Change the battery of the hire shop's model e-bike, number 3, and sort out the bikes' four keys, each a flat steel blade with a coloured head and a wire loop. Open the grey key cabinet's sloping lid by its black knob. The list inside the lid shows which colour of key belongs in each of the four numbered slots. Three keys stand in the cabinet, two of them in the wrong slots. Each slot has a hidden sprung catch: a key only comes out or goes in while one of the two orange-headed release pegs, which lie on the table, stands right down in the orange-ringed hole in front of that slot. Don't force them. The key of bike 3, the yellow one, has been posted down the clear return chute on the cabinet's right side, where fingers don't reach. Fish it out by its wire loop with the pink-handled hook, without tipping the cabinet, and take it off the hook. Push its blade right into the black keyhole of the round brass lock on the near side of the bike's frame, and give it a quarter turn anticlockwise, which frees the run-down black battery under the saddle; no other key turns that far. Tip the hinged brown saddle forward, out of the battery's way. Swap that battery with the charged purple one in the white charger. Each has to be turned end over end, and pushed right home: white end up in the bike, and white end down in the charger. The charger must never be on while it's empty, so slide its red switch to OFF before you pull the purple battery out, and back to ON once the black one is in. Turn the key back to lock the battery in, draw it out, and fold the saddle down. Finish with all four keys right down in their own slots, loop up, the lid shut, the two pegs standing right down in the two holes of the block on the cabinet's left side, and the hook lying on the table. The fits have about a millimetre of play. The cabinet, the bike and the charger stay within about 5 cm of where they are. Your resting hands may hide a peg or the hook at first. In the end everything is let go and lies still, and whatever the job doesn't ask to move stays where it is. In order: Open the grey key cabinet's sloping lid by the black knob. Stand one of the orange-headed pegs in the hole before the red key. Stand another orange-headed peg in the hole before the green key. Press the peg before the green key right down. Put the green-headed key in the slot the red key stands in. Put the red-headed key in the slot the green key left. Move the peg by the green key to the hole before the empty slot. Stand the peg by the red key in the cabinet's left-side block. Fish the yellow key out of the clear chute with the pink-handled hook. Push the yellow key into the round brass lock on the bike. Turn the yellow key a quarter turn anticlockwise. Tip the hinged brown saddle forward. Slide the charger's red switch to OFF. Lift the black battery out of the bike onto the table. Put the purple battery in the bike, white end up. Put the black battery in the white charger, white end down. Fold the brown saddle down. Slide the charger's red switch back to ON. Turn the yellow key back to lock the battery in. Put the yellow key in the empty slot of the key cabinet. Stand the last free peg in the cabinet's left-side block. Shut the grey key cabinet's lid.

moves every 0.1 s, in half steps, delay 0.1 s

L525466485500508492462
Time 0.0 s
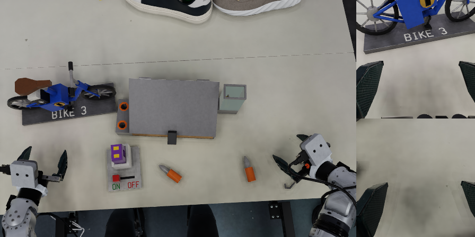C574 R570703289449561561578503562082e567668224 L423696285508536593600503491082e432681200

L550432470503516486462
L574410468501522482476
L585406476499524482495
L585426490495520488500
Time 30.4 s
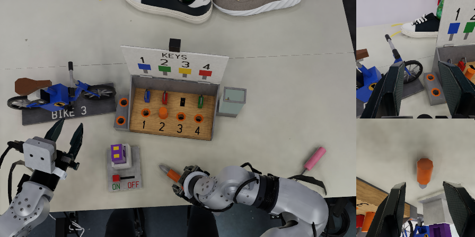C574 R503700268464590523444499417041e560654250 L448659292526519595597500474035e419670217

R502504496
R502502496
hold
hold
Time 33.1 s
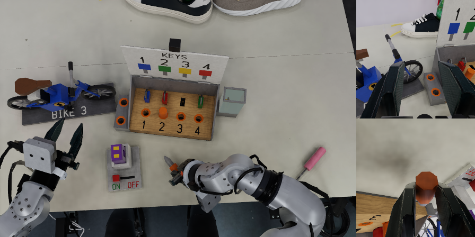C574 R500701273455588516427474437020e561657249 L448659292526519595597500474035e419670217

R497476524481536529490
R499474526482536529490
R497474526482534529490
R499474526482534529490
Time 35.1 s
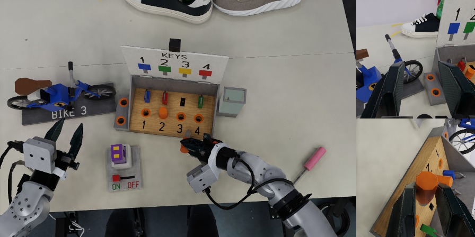C574 R505693288424554536463419545020e567661235 L448659292526519595597500474035e419670217

R505476526484534529490
R505476526482534529490
R507478524482534529490
R507478524482534529490
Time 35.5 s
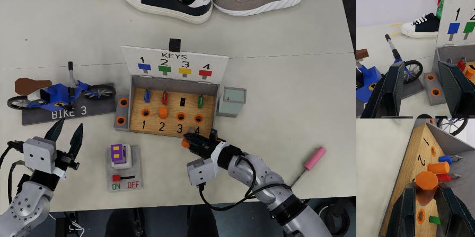C574 R506691291425548545486421560020e567664233 L448659292526519595597500474035e419670217

R507480524482532529490
R509478526482532529490
R509480524483534527490
R509482524483534527490
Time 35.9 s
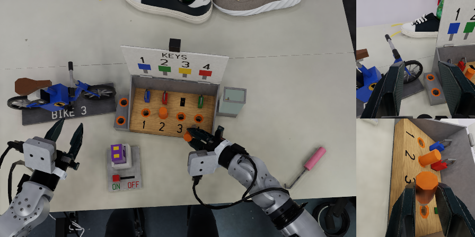C574 R507690294428542554511429569020e566666231 L448659292526519595597500474035e419670217

R509482522483534527490
R511482523483532527490
R511482521483532527490
R511484523483532527490
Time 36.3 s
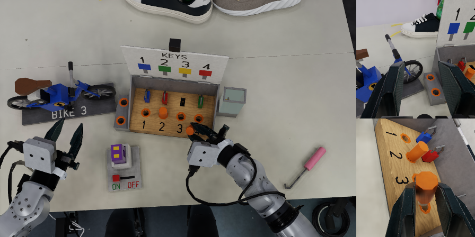C574 R508689297433539563535441573020e565670230 L448659292526519595597500474035e419670217

R509484520483534527490
R509486520483534527490
R511484519483532525490
R511484521483532525490
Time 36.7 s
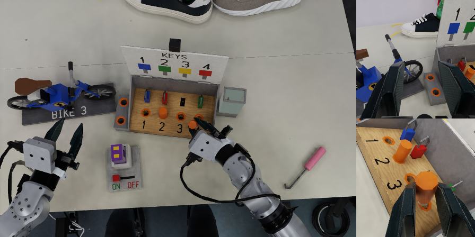C574 R510689301441537572558457570020e562674231 L448659292526519595597500474036e419670217

R511484521483532525490
R511486519483532525490
R513488517483530525490
R509488510489520515490
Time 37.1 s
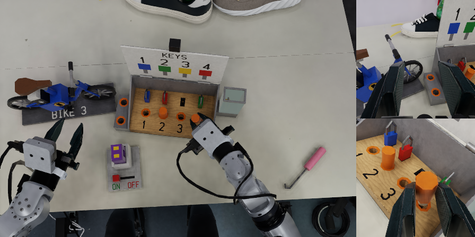C574 R511688304450538578576476561020e557678233 L448659292526519595597500474036e419670217

R509488510489520515490
R507488514487524519490
R503488510491518516490
R509492510489520515490
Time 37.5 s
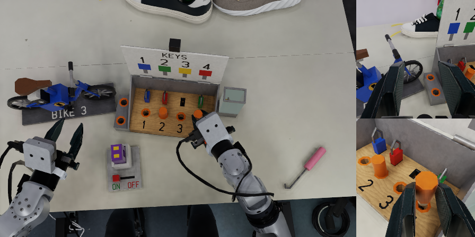C574 R512687306457540581585489551020e553681235 L448659292526519595597500474036e419670217

R511494513485524517490
R505492510489518515490
R504496502494508506490
R504496500
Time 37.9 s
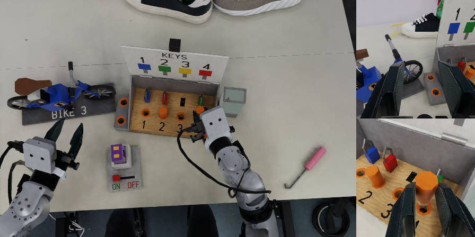C574 R513687307463543582591500541020e547683237 L448659292526519595597500474036e419670217

R498494500
R496492500
R496492502
R496492500
R496494500
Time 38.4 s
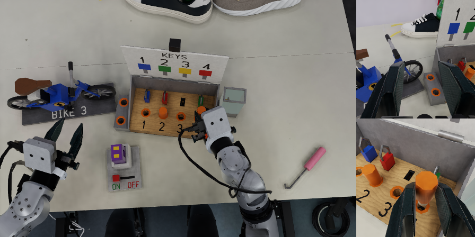C574 R514687307463543582591500541020e547683237 L448659292526519595597500474036e419670217

R498496500
hold
hold
R498506498
R498512494504500500490
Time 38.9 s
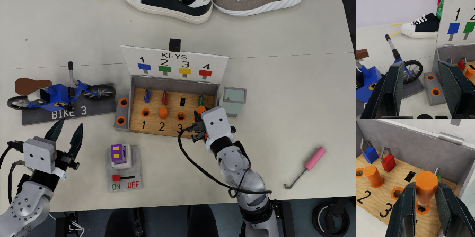C574 R514686307463543583591500541020e548683237 L448659292526519595597500474036e419670217

R498528496
R498536498
R500530502
R504530502
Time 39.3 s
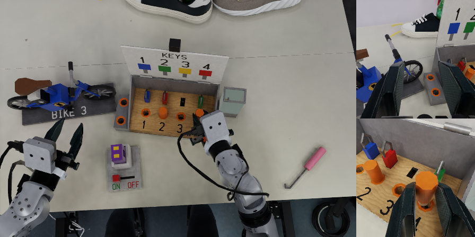C574 R513690307462541583591501541020e548684234 L448659292526519595597500474036e419670217

R504526502
R504528500
R502526498
R500528496
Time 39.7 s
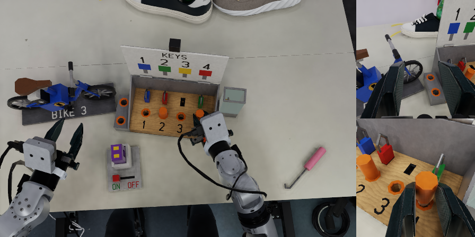C574 R513693307463539584591500540020e548685232 L448659292526519595597500474036e419670217

R498530496
R500534496494498498490
R500532494492500498490
R500518494
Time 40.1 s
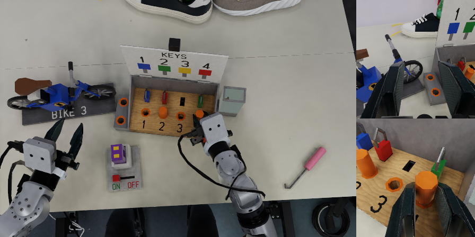C574 R513695308463539584591500541020e548685231 L448659292526519595597500474036e419670217

R500516494
R500516494
R500516494494498498490
R500514494
R498512494
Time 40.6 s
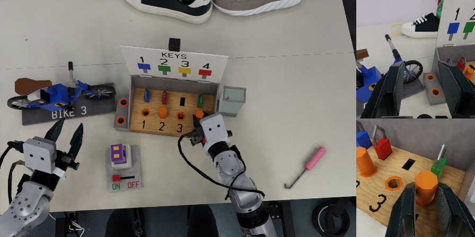C574 R513696308463539584591500540020e548685231 L448659292526519595597500474036e419670217

R500510494
R500508496
R500508496
R500508496
R500506496
R502506498
R502504498
R502506498
R500506498
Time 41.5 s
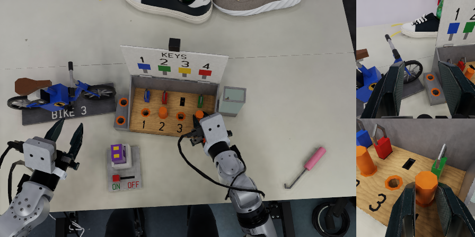C574 R513696308462539584591500541020e548685231 L448659292526519595597500474036e419670217

R500506498
R502504498
R502504498
R502504498
R500504498
R500504498
R500502498
R500502498498500500514
R500502498498500500508
R502500498500502500505
R508500502
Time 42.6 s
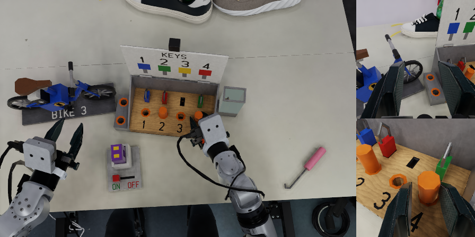C574 R512696307461540583590501543027e548685231 L448659292526519595597500474036e419670217

R506500502
R506500502
R506500502
R506500502
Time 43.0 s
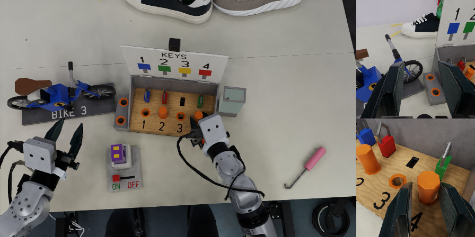C574 R512697307461540583591500542027e548685231 L448659292526519595597500474036e419670218

R504500502 L525506513492502502485
R504500502 L553512527486502501485
R504500502 L572526532478504501492
R517488479 L575540528474502501500
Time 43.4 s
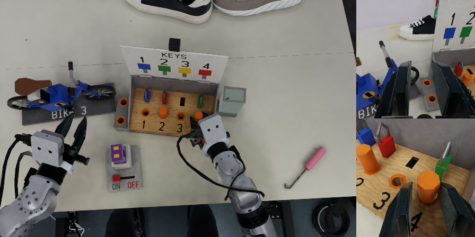C574 R512697307461540583591501542027e549685230 L454657296526520594596500473022e419668225

R530476457 L575548526474500503500
R537464444 L575548526476500503500
R552458461506502500500 L575544526478498503500
R567450481512502501500 L573540526480498503500
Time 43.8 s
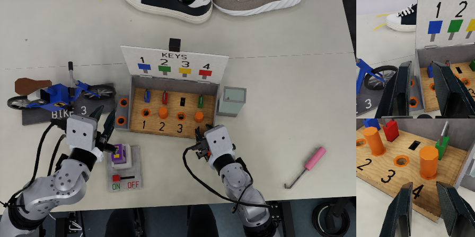C574 R517697298461545580591502542026e552684224 L467662301526531591596497473021e425668239

R571452490512500501500 L573536524482496503500
R562446493516496505500 L571536524482496505500
R564446497518498507500 L573534524484494505500
R568452499516498505500 L571530524486494507500
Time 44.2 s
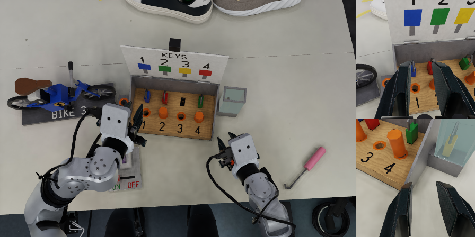C574 R531695293464547580591501540026e558680216 L481668305525541587597495474021e436669250

R572452502516500505500 L569532522488492507500
R574454500516500503500 L569532522490492507500
R574454498516500503500 L573530520490492505500
R548458504516498501500 L571532518492490508500
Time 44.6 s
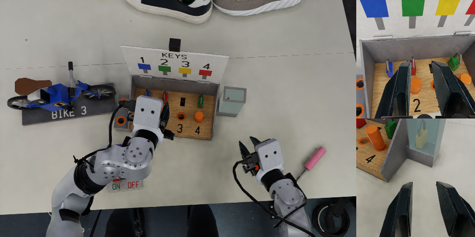C574 R543693290463546581592503540026e562675211 L494674309521550584598496478021e448669256

R521462511514498499500 L569534514494490508500
R505468514514498499500 L562532511496490506500
R501470512512498499500 L544520508500492504500
R499472512514498499500 L536516508502494504500
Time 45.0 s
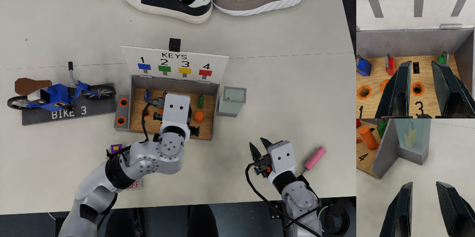C574 R548691290463545581592503540026e563673209 L505681311514555582599498485021e460668258

R499472512514498499500 L534514506502496504500
R499476510510498501500 L534514506
R500486506 L528510505502498502500
R500492502 L524506503e528500493
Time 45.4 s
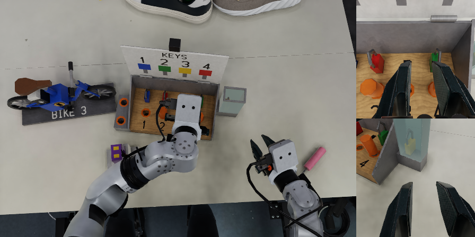C574 R548688291463541583592501540026e563673209 L509685312509557582599500488021e466668257

L526502501504498500500e528500493
L520500503
L518500505
L522498503504500502500
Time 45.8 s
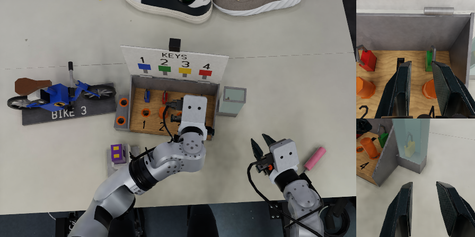C574 R548688291463541583592501540026e563673210 L512688312507558581600500491021e469668256

L524496501
L518494499
L512490501
L512488499506504500500
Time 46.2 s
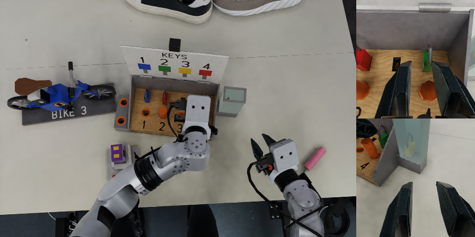C574 R548688291463541583591501540026e563673210 L513689313506558581600501492021e471667256

L512488499504504500500
L514486499504504498500
L514486499504504498500
L510490499
L506494498
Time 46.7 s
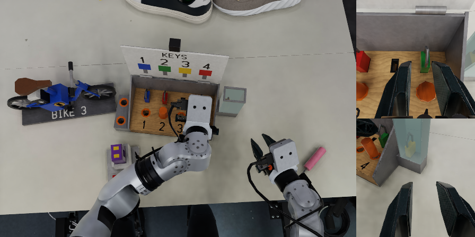C574 R548688291463541583591501540026e563673210 L514689313506557582600501491021e471667256

L504494498
L502496500
hold
hold
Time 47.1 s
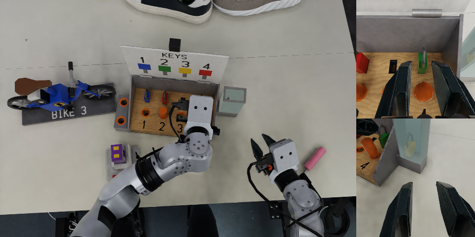C574 R548688291463541583591501540026e563673210 L515688313507557582600501491021e472667256

hold
hold
L501502488500500500478
L499506476500502500478
L502508468500502500491
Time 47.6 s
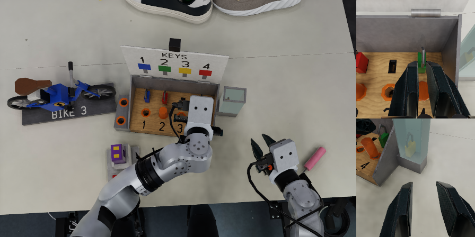C574 R548688291463541583591501540026e563673210 L515688312508556582600501490004e471668256

L502506470
L501504476
L501502486
L500502492
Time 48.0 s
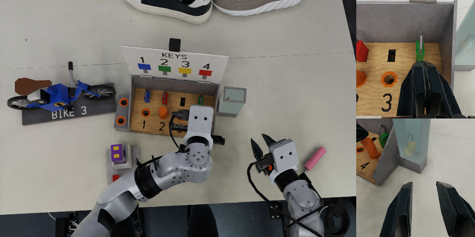C574 R548688291463541583591501540026e563673210 L515688308508556583599501490000e470670254

L500510496
L500518496
L498520498
L498520500
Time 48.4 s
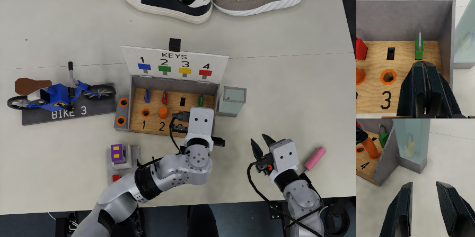C574 R548688291463541583591501540026e563673210 L515689307508556583599501489000e470671253

L498520500
L496518498
L496516498
L498512498
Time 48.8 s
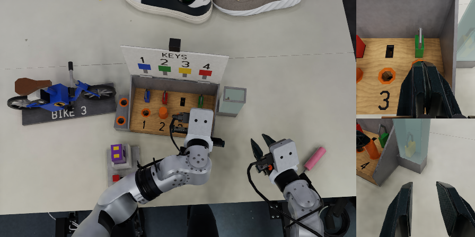C574 R548688291463541583591501540026e563673210 L515691307508555583599501490000e470672253

L496510498
L496510498
L496510498
L496510498
L496510498
L496510498
L496510498
L496508498
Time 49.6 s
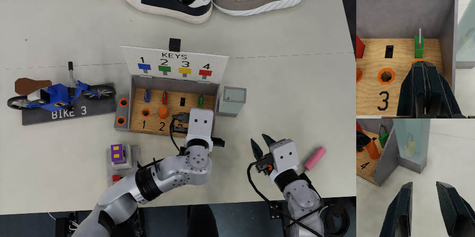C574 R548688291463541583591501540026e563673210 L516691307508555583599500490000e470672253

L498508498
L498506498
L498506498
L498506498
L498506498
L498506498
L498506498
L498506498
L498506498
L498506498
L500492502498502502521
L500480506498502502521
L503482522498502500515
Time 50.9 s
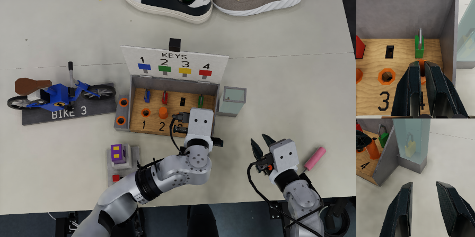C574 R548688291463541583591501540026e563673210 L515691307508556583599502490012e470671253

L508482536
L510486545
L512488545504500494500
L512498549504498496500
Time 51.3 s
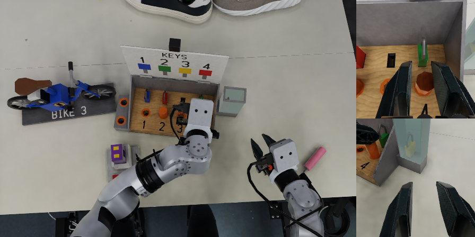C574 R548688291463541583591501540026e563673210 L515692312508558581599503488020e472668255

L509506553506498496500
L506502538506498496500
L501492524506498496500
L507480510508500496479
